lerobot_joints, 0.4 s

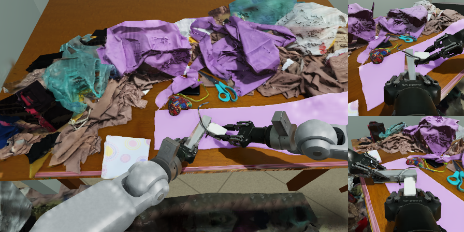R joints -165 -31 109 118 85 -20 14, 512 -52 30, 57 58 -57, 71 -70 0, 37. L joints 153 27 -93 -120 -90 14 -15, 501 49 28, 57 -59 -57, -71 -70 1, 31. Camera 158 198 709, 55 -13 -82, -23 -97 0
{"right_j1.pos": -165.0, "right_j2.pos": -30.6, "right_j3.pos": 108.5, "right_j4.pos": 117.7, "right_j5.pos": 84.6, "right_j6.pos": -20.4, "right_j7.pos": 13.8, "right_grip.pos": 36, "left_j1.pos": 153.3, "left_j2.pos": 27.1, "left_j3.pos": -93.4, "left_j4.pos": -120.2, "left_j5.pos": -89.7, "left_j6.pos": 14.4, "left_j7.pos": -14.8, "left_grip.pos": 30}

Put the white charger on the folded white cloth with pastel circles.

{"right_j1.pos": -155.4, "right_j2.pos": -23.7, "right_j3.pos": 100.2, "right_j4.pos": 123.3, "right_j5.pos": 86.5, "right_j6.pos": -19.6, "right_j7.pos": 11.7, "right_grip.pos": 0, "left_j1.pos": 153.3, "left_j2.pos": 27.0, "left_j3.pos": -93.4, "left_j4.pos": -120.1, "left_j5.pos": -89.9, "left_j6.pos": 14.5, "left_j7.pos": -15.7, "left_grip.pos": 0}
